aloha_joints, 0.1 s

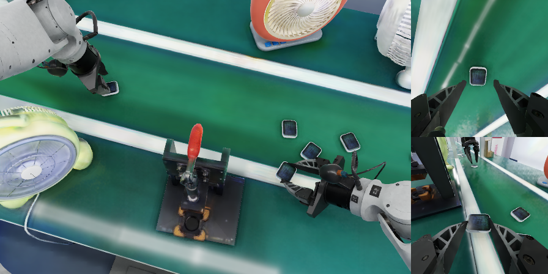R joints -70 -30 40 -94 33 5 41, 388 -113 50, 25 78 -58, 95 -31 -1, 46. L joints 3 -45 42 -48 122 -15 50, 508 389 35, 13 -18 -98, 83 55 0, 61. Camera 113 7 823, 37 10 -92, 27 -96 0
[0.049, -0.783, 0.737, -0.842, 2.124, -0.266, 0.876, 0.75, -1.226, -0.530, 0.705, -1.640, 0.570, 0.080, 0.707, 0.56]

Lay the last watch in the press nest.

[0.098, -0.806, 0.700, -0.792, 2.162, -0.243, 0.898, 0.76, -1.142, -0.652, 0.764, -1.436, 0.551, 0.120, 0.750, 0.42]
